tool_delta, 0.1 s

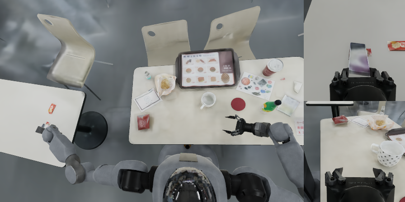R 234 1199 121, -75 62 23, 30 0 95, 79. L -1007 1257 99, -64 75 14, 31 9 95, 52. Camera 1314, -17 96 23, 98 18 0

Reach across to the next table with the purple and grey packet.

R500500500500500500501 L483504488499500501484
